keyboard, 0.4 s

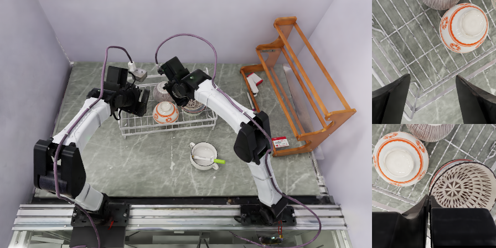R 7 802 595, -19 83 52, 78 -19 59, 3. L -159 795 557, 31 75 59, 90 -4 -43, 69. Camera 967, 3 85 52, 100 -4 0

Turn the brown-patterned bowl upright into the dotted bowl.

R> f11 x3 L> d1 r1 x1
